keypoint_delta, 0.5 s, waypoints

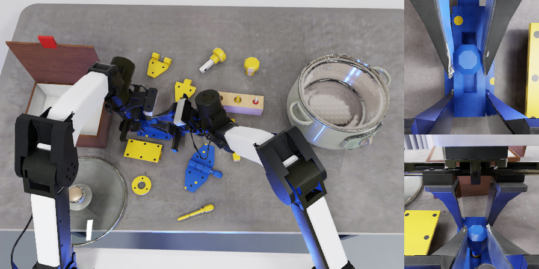R -125 831 412, -94 30 16, 17 0 99, 19. L -164 863 417, 27 96 -4, -17 0 -99, 28. Camera 882, 1 91 41, 100 -1 0

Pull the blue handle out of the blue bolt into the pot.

R499474503499489518493487482 L501500500503500527493500473
